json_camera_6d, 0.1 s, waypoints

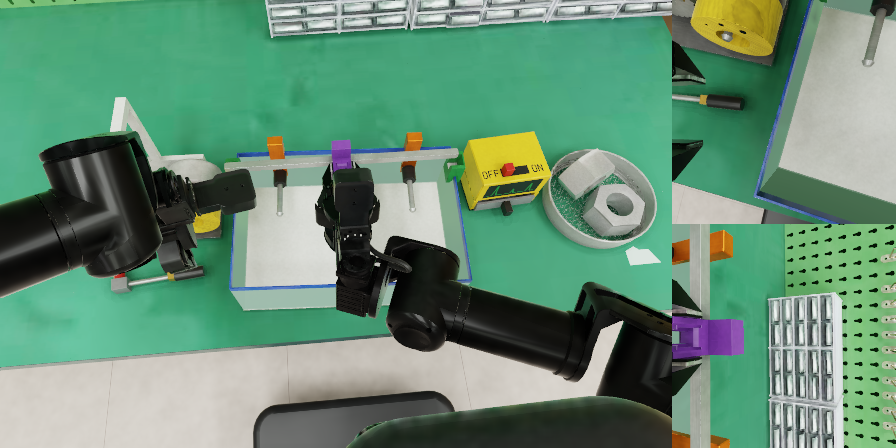R 11 -82 782, -8 -73 68, 100 -6 5, 30. L -236 43 754, -2 35 94, 30 89 -33, 42. Camera 862, 0 -42 -91
{"right": {"position": [0.011, -0.082, 0.782], "rotation": [-0.006, -0.679, -0.734, 0.997, -0.062, 0.049], "gripper": 0.030}, "left": {"position": [-0.236, 0.043, 0.754], "rotation": [0.953, -0.276, 0.127, 0.303, 0.894, -0.330], "gripper": 0.042}}

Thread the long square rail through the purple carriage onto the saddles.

{"right": {"position": [0.016, -0.087, 0.790], "rotation": [0.003, -0.666, -0.746, 0.999, -0.038, 0.038], "gripper": 0.000}, "left": {"position": [-0.250, 0.057, 0.777], "rotation": [0.958, -0.257, 0.130, 0.287, 0.893, -0.346], "gripper": 0.043}}
